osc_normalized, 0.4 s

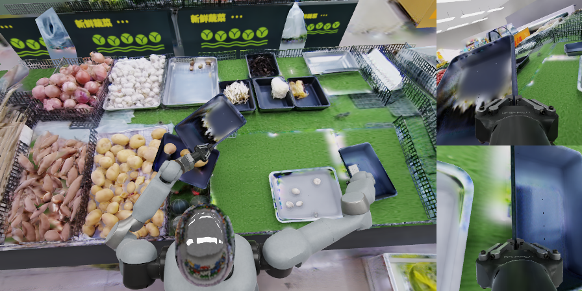R 442 -837 -38, 33 -35 -87, 9 -91 40, 5. L 592 -43 230, 64 -72 -29, -76 -53 -38, 5. Camera -128 -30 1363, 53 -2 -85, -6 -100 -1

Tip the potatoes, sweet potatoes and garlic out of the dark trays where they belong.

[0.000, 0.000, 0.000, 0.000, 0.000, 0.000, 1.00, 0.059, -0.644, -0.122, 0.359, 0.134, -0.179, 1.00]
